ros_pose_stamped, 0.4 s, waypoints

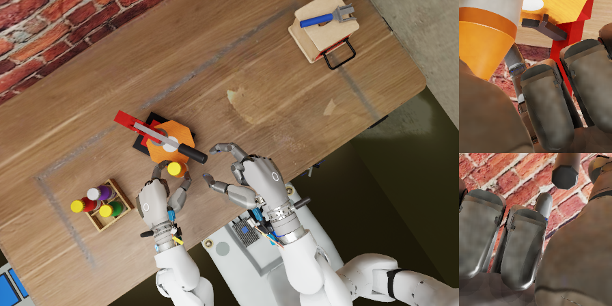R 486 7 340, 65 61 -46, -66 75 6, 40, tips -69 -136 233, -65 -187 234, -33 -144 134, -12 -146 130, 7 -153 122. L 535 96 142, 28 -58 -77, 91 42 1, 40, tips -58 139 219, -58 191 221, -24 149 122, -4 151 119, 16 156 110. Camera 450 -7 979, 6 -5 -100, -55 -83 1
right_pose: {position: {x: 0.4859, y: 0.0066, z: 0.3398}, orientation: {x: -0.287, y: 0.803, z: 0.206, w: 0.479}}
right_gripper: {position: 0.0405}
right_thumb: {thumb_x: -0.0687, thumb_y: -0.1360, thumb_z: 0.2330}
right_index: {index_x: -0.0652, index_y: -0.1867, index_z: 0.2338}
right_middle: {middle_x: -0.0332, middle_y: -0.1436, middle_z: 0.1338}
right_ring: {ring_x: -0.0125, ring_y: -0.1461, ring_z: 0.1302}
right_little: {little_x: 0.0068, little_y: -0.1528, little_z: 0.1220}
left_pose: {position: {x: 0.5345, y: 0.0960, z: 0.1424}, orientation: {x: 0.505, y: 0.792, z: -0.181, w: 0.290}}
left_gripper: {position: 0.0398}
left_thumb: {thumb_x: -0.0577, thumb_y: 0.1390, thumb_z: 0.2192}
left_index: {index_x: -0.0577, index_y: 0.1912, index_z: 0.2206}
left_middle: {middle_x: -0.0244, middle_y: 0.1485, middle_z: 0.1217}
left_ring: {ring_x: -0.0036, ring_y: 0.1508, ring_z: 0.1185}
left_little: {little_x: 0.0160, little_y: 0.1562, little_z: 0.1101}

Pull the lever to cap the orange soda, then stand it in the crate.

right_pose: {position: {x: 0.4859, y: 0.0066, z: 0.3398}, orientation: {x: -0.287, y: 0.804, z: 0.206, w: 0.479}}
right_gripper: {position: 0.0428}
right_thumb: {thumb_x: -0.0685, thumb_y: -0.1365, thumb_z: 0.2329}
right_index: {index_x: -0.0651, index_y: -0.1864, index_z: 0.2338}
left_pose: {position: {x: 0.5636, y: 0.0552, z: 0.1312}, orientation: {x: 0.508, y: 0.791, z: -0.182, w: 0.289}}
left_gripper: {position: 0.0274}
left_thumb: {thumb_x: -0.0578, thumb_y: 0.1386, thumb_z: 0.2192}
left_index: {index_x: -0.0577, index_y: 0.1913, index_z: 0.2206}
